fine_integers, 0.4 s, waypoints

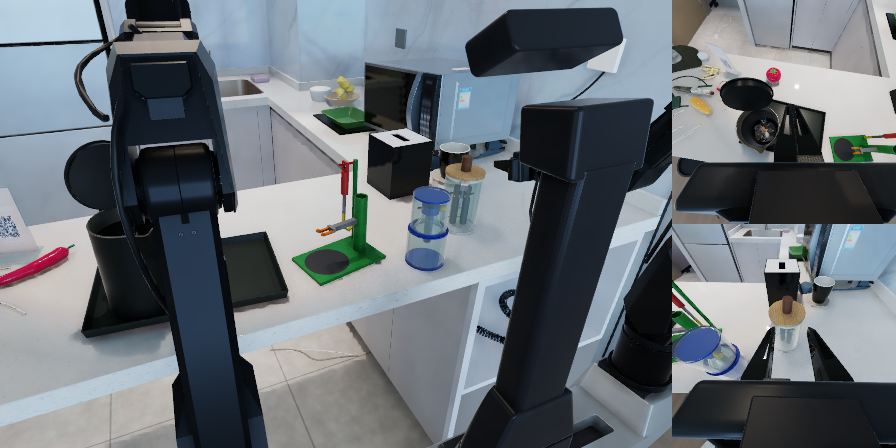R 351 -315 208, 97 0 -26, 0 -100 0, 41. L 454 324 337, 85 12 -52, 16 -99 3, 0. Camera -278 333 533, 80 -34 -49, -39 -92 0
35136,-31490,20841,24904,-22,19122,4067,45418,32381,33711,-26773,-2361,-15174,0

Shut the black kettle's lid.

35156,-31498,20845,24884,4,19138,4172,48941,41632,33805,-25843,-4535,-14080,48
